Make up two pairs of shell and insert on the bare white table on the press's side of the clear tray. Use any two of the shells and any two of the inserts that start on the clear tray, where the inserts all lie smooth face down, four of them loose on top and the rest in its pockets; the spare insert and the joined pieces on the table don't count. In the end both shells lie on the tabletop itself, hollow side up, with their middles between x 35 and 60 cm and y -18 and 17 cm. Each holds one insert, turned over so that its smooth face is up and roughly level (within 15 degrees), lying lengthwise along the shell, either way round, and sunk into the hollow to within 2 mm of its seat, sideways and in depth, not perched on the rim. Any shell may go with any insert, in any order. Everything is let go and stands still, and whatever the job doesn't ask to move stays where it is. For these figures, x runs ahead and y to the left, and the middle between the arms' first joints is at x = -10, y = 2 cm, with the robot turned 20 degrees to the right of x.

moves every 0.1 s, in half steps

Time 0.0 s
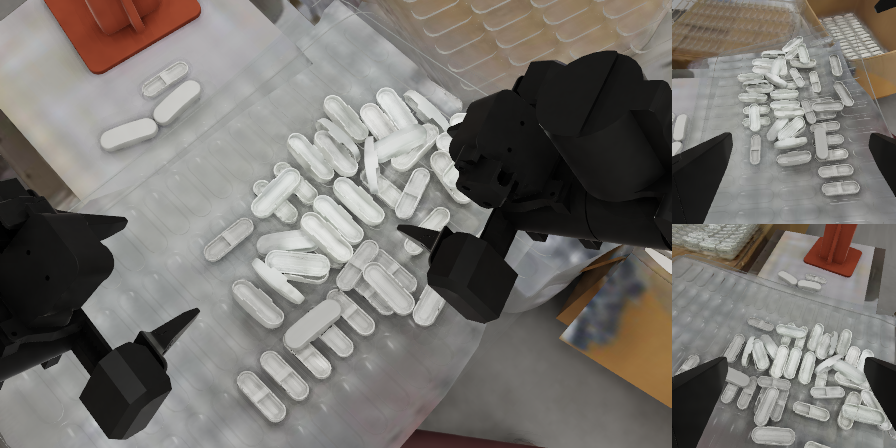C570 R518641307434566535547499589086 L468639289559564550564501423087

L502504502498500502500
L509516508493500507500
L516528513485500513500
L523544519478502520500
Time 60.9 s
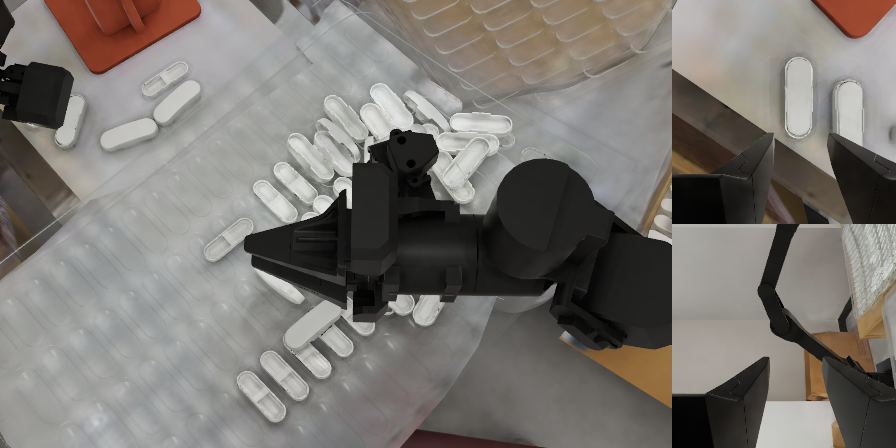C570 R485632290400501503501600500033 L409697356507597525597499477033

hold
hold
hold
hold
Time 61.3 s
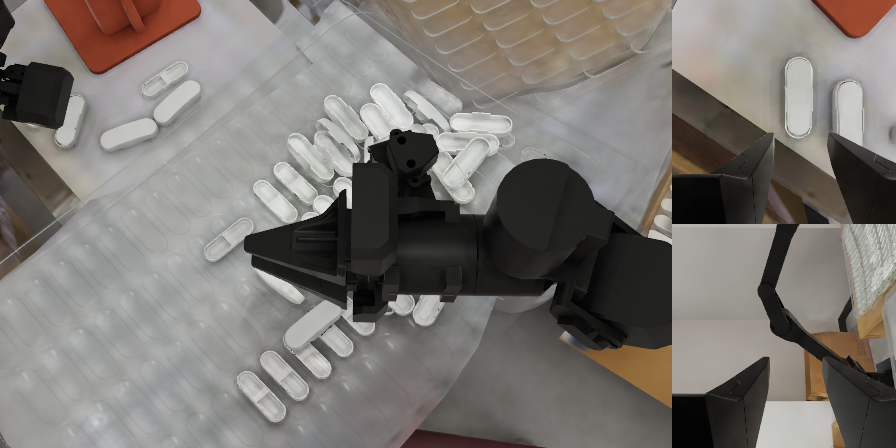C570 R485632290400501503501600500033 L409697356507597525597499477033

done
